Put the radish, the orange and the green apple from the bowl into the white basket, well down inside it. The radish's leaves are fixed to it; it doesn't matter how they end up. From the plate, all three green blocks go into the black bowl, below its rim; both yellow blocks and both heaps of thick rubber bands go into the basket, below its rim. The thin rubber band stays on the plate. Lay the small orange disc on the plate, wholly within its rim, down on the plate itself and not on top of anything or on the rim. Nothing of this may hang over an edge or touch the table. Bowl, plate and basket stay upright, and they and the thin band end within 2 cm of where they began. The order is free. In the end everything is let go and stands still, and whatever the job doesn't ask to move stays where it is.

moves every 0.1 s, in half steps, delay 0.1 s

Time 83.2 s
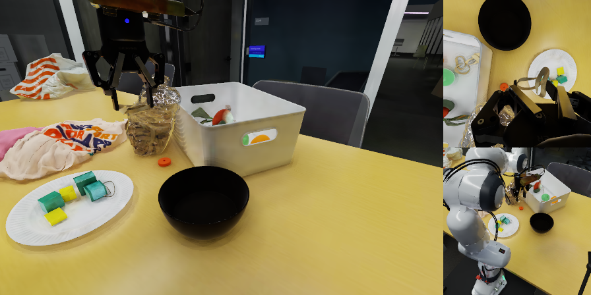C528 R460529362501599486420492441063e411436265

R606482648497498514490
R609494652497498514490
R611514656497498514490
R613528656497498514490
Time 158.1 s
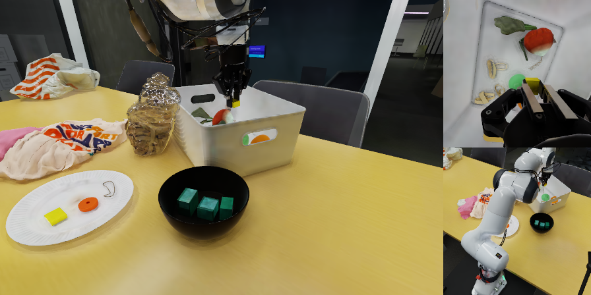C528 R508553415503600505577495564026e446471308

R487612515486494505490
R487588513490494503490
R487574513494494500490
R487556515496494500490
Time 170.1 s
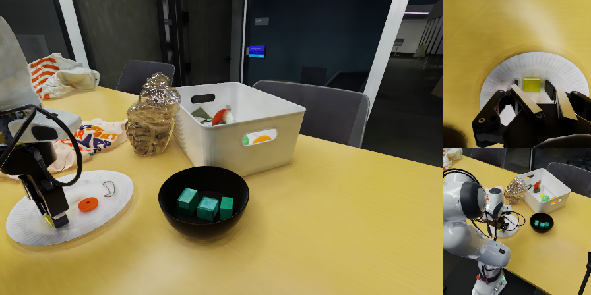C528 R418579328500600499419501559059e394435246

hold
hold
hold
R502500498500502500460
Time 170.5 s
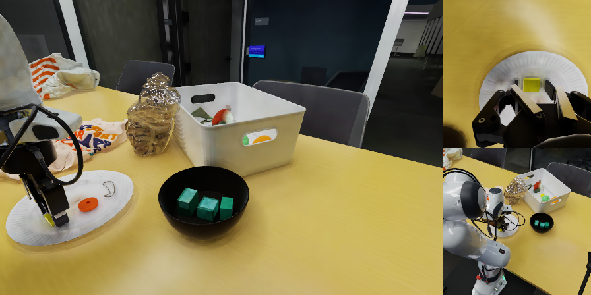C528 R418579329500600499419501559059e394435247

R502500498500500500460
R500500498500500500460
R500498498500500500460
R500500496500500500462
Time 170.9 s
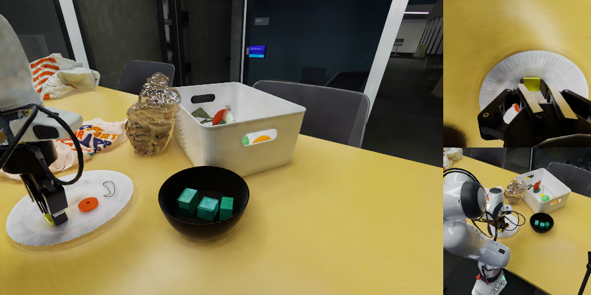C528 R418579329500600499419500559032e394435247

R498502494500500500468
R498502494500500500468
R498502494500500500468
R498502494
R498502494
R498502494
R498502494
R498486492
R497472490
R497456488
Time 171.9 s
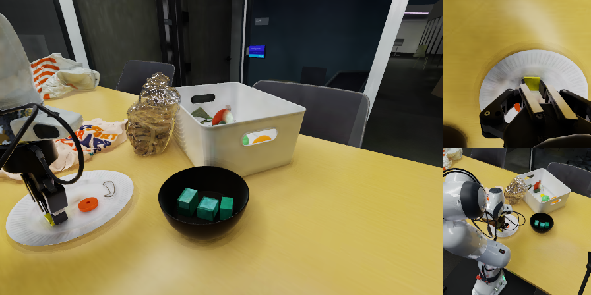C528 R418579329500600499419500559032e394435245

R497444488
R498430492
R498420494
R498434496
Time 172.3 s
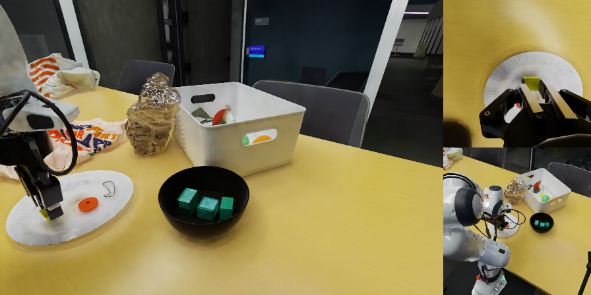C528 R418573328499600498420501560032e391437239

R498452498
R498470496
R498482496
R498486496
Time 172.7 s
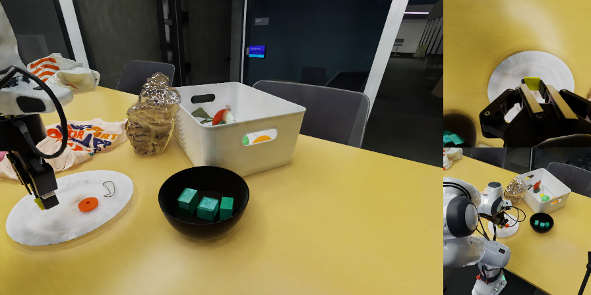C528 R418568328500600500420500560032e389438233

R498488496
R498488496
R498488496
R498488496
R498488496
R498488498
R500488500
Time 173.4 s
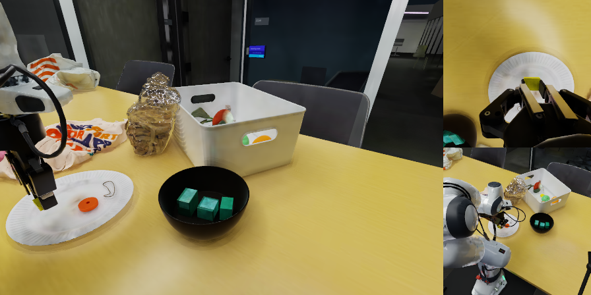C528 R418568327500600499420500560032e389438232

R500492500
R500496500
hold
hold
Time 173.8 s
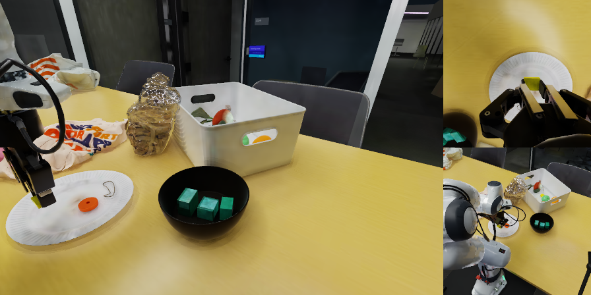C528 R418566327500600499419500559032e388439231

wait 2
R523480521500504500490
R544460542500508500490
R572436566500512500490
R589424583498516500490
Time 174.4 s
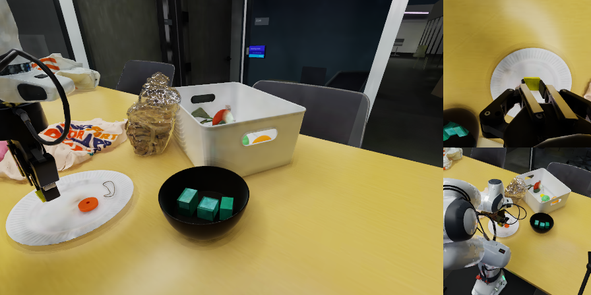C528 R424559332501600501421500561032e389438233

R597420593498516502490
R600424599496518502490
R600428603496518504490
R598430605496518504490
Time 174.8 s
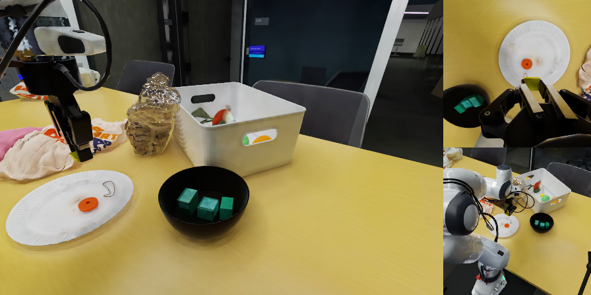C528 R437547343502600502425500566032e391437240

R598436609496520504490
R600442613496520504490
R605452616494522502490
R607460622494522504490
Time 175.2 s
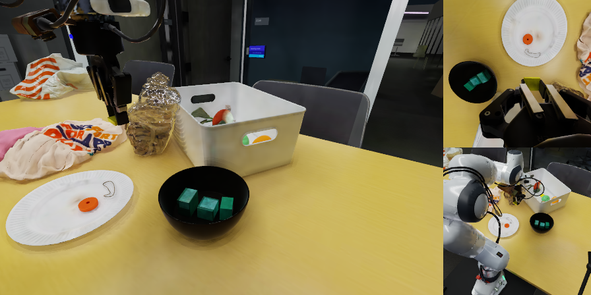C528 R454533358502600502431500572032e400435254

R609474628496522504490
R612486632496522504490
R616500634496522504490
R616512636496520506490
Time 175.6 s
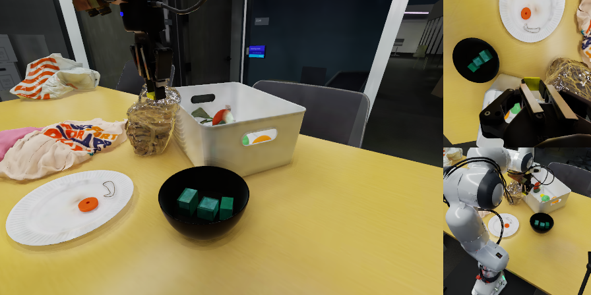C528 R468527371503600502436500577032e411436266

R616528638496520506490
R616540640496522506490
R614558640500522506490
R610572638504520506490
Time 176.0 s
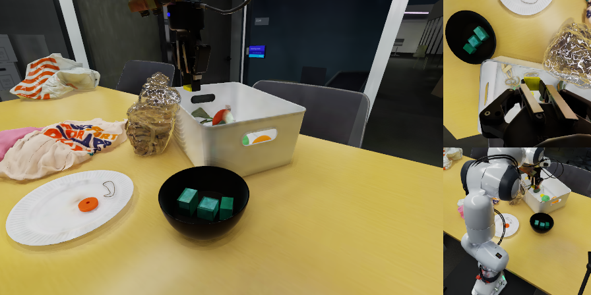C528 R488530388502600501443500582032e427444284

R604592632508518504490
R599604629512516503490
R593618625516516503490
R591626623518516501490
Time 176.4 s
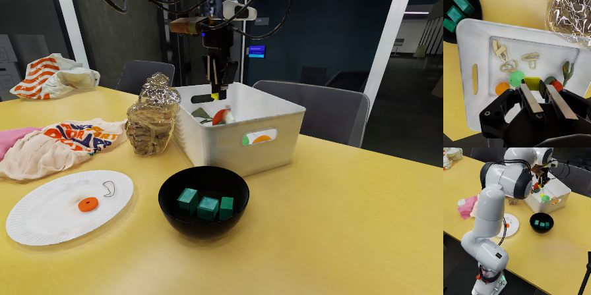C528 R501540400502600504447497585032e437454296

R587632619520516501490
R585636617522516501490
R570630604520516503490
R557622593518514503490
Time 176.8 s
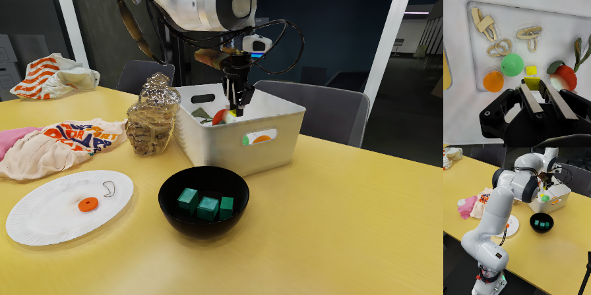C528 R513556412504599511451493587032e446468305

R536612572516512505490
R519602557514510505490
R506586544512510505490
R500572536510508505490
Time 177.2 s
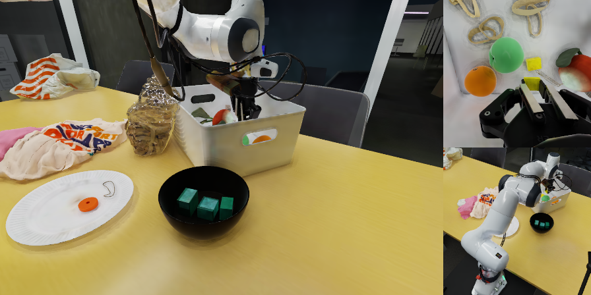C528 R518570417504599513452490587032e450478310

R498552532510508503490
R496536530508508504490
R496528528508508504490
R494524528508508504490
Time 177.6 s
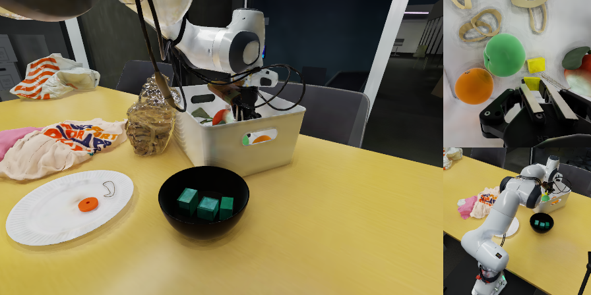C528 R518573417504599514453490587032e451481311

R493526526508508504516
R493526524508508506516
R491528525508508506516
R491528525508508506510
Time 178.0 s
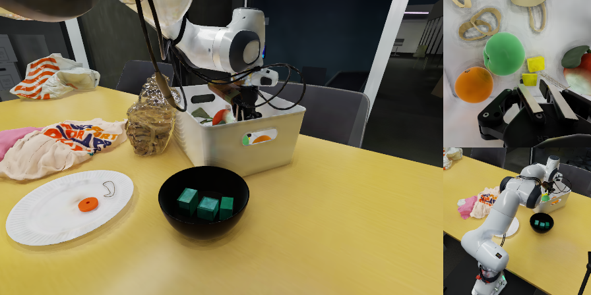C528 R519573418504599514453490587048e451481311

R491528525508508506500
R491528525508508506500
R491528525508508506500
R493526522506506504500
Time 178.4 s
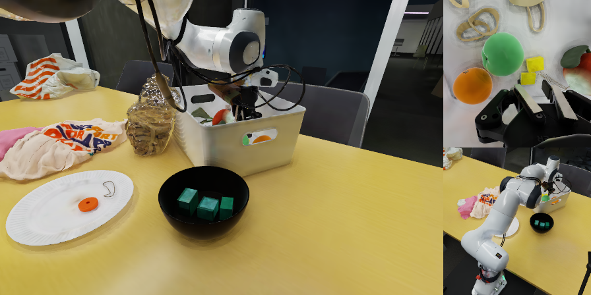C528 R518574419503599515454488588048e451482311

R495518518504504502500
R497508512
R498500508
R498496506
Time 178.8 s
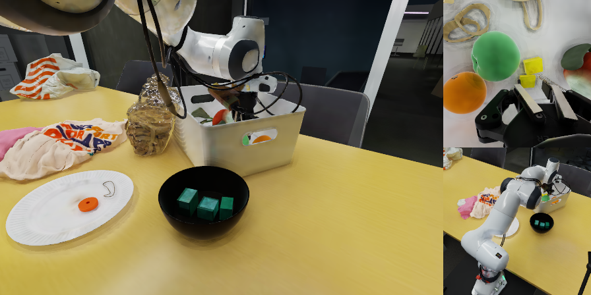C528 R518577420503599516455487588048e451483312

R498498506
R498498504
R498500504
R498500504
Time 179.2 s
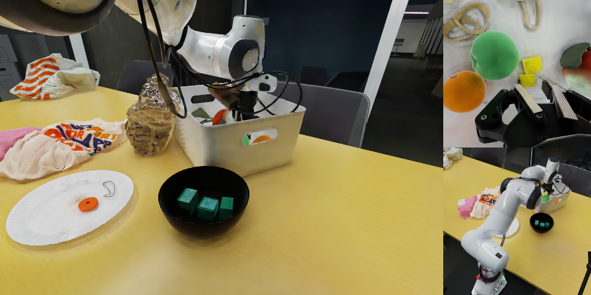C528 R518576421503599517456486589048e451483312

R496500502
R496502502
R496502502
R496502502
R496500502
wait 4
R500474502
R500448500
R498422498
R493406490
R487392481
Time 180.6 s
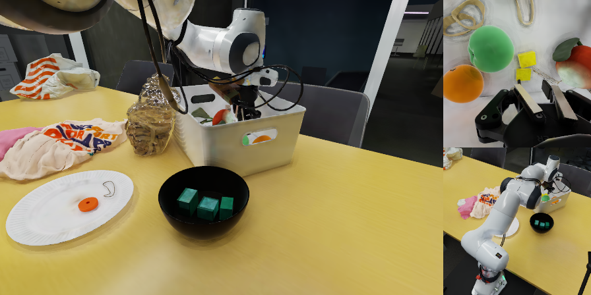C528 R519569423504598519456484588048e451482311

R482388473494500504500
R478378463494500504500
R473372455494500504500
R471366448494500502500
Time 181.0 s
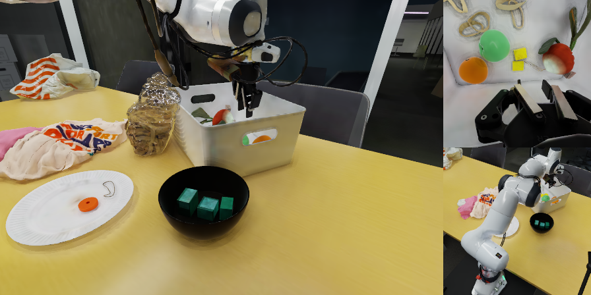C528 R518552422504598520456484588048e449476309

R469364442492500502500
R469384440492500504500
R469402442492500504500
R477442449492500504500
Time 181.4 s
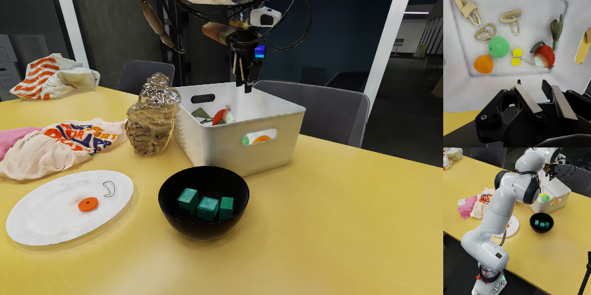C528 R515531418504598520455484588048e446468305

R482476457492500504500
R486498463492500504500
R488506467494500504500
R490504468494500504500
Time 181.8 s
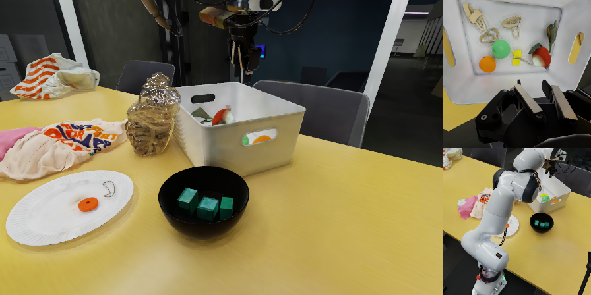C528 R514529417504598519456484588048e445466304

R490500470494500502500
R490498470
R490496472
R490496472
R490496472
R490496472
R490496472
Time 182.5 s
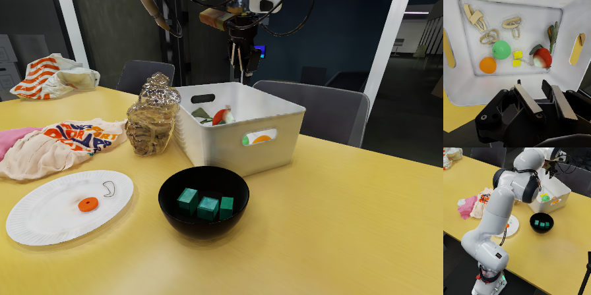C528 R514530417503598519456485588048e445465304

R492496472
R495496478
R497498484
R497500490
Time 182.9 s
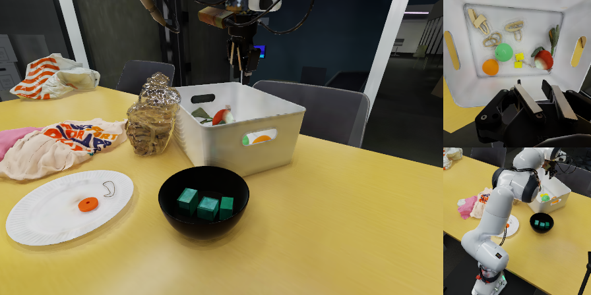C528 R513529414503598518456485589048e444464303

R498502492
R500502494
R500500496
hold
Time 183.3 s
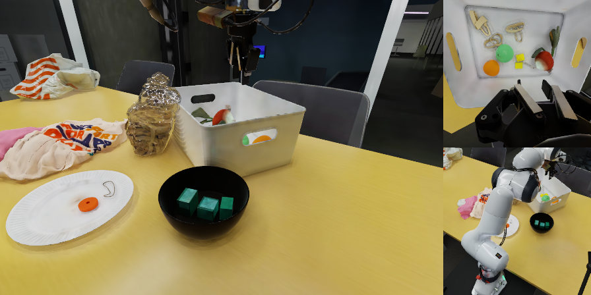C528 R513529414503598517456486589048e444463302

hold
hold
hold
hold
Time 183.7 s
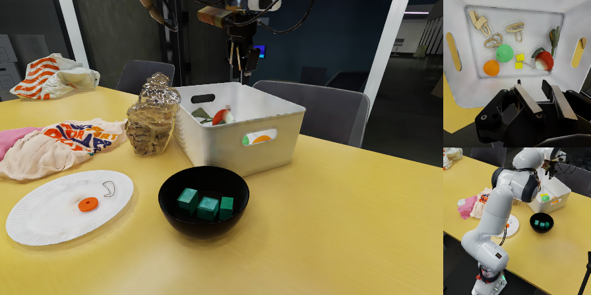C528 R513529414503598517456486589048e444463302

hold
hold
hold
hold
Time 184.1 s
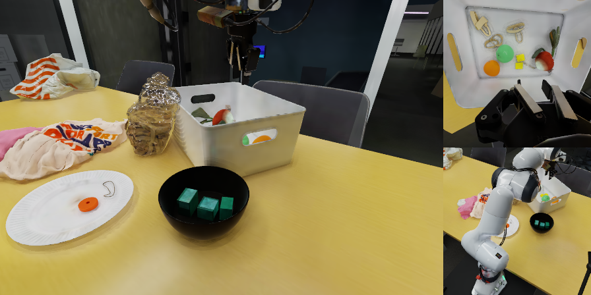C528 R513529414503599517456486589048e444463302

hold
hold
hold
hold
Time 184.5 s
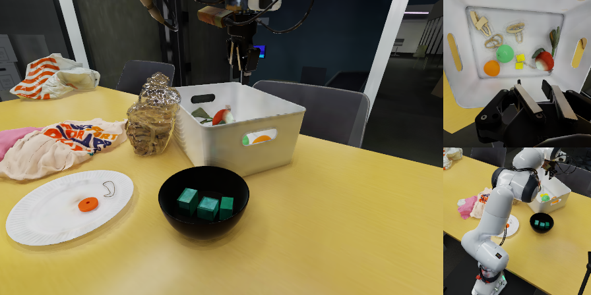C528 R513529414503599517456486589048e444463302

done
